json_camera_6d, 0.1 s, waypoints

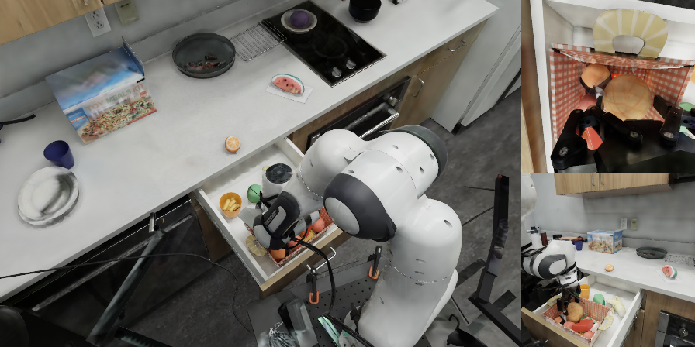R 43 184 1224, -1 54 84, -71 -60 37, 87. Camera 1239, 0 -54 -84
{"arm": {"position": [0.043, 0.184, 1.224], "rotation": [-0.704, 0.596, -0.386, -0.710, -0.598, 0.371], "gripper": 0.087}}

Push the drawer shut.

{"arm": {"position": [0.054, 0.146, 1.165], "rotation": [-0.638, 0.645, -0.422, -0.770, -0.536, 0.346], "gripper": 0.084}}
